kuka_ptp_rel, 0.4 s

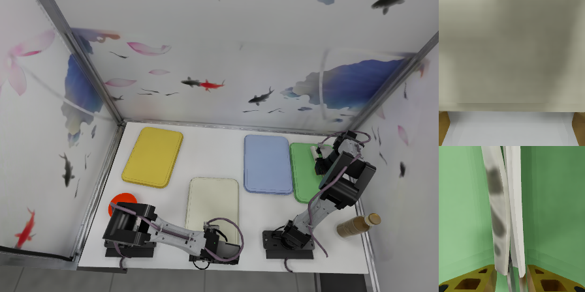R joints -34 109 74 -55 1 -38, 285 -498 42, 0 0 -100, 7 -100 0, 22. L joints -100 107 63 -46 1 -98, -56 -3 13, -1 0 -100, -3 -100 0, 93. Camera -136 -27 979, 51 0 -86, 1 -100 1

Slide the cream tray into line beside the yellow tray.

R: PTP_REL {A1 0.14, A2 0.04, A3 0.06, A4 -0.24, A5 0.12, A6 0.16}
R: GRIP(0.0)
L: PTP_REL {A1 9.96, A2 0.42, A3 0.59, A4 -0.74, A5 0.09, A6 8.85}
L: GRIP(93.9)
